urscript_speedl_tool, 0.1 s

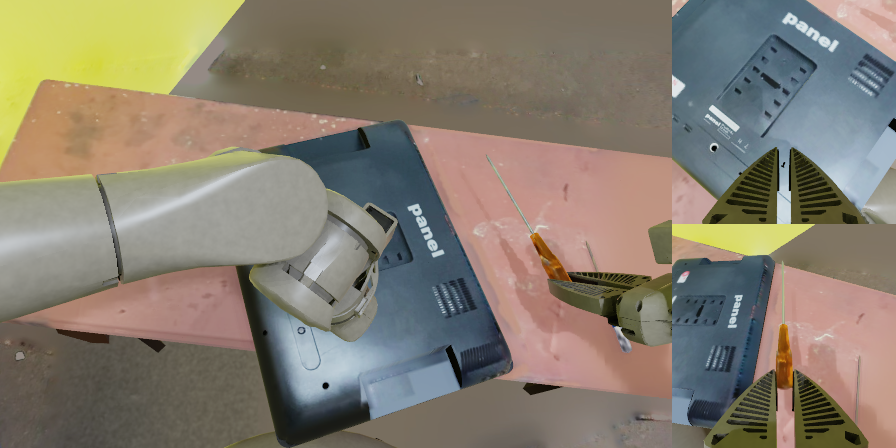R 356 608 210, -29 85 43, 91 11 39, 21. L 47 648 182, 11 98 16, 82 0 -57, 14. Camera 713, 6 90 43, 100 -7 0

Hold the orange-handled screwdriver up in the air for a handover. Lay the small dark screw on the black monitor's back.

speedl(in_tool([0.000, 0.000, 0.000, 0.00, 0.00, 0.00]), a=5) # right
rq_move(255) # right
speedl(in_tool([0.013, 0.000, -0.005, -0.01, 0.03, -0.03]), a=5) # left
rq_move(219) # left
